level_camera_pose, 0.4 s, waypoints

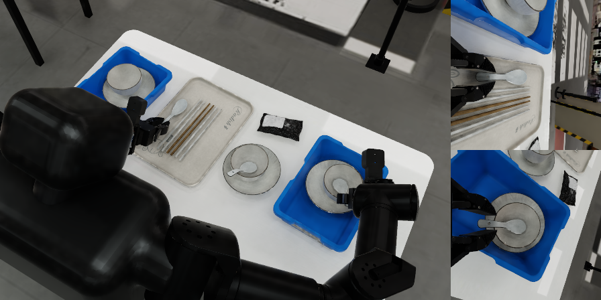R 348 1182 552, -12 90 42, 99 13 1, 29. L -199 1258 859, 47 58 66, 84 -6 -54, 17. Camera 1285, 0 86 52, 100 0 0
R587796388488590542599513501029 L450814465547558566584494446017

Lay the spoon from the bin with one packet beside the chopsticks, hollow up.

R587797388489590542599512500030 L451815465547558566584494446000
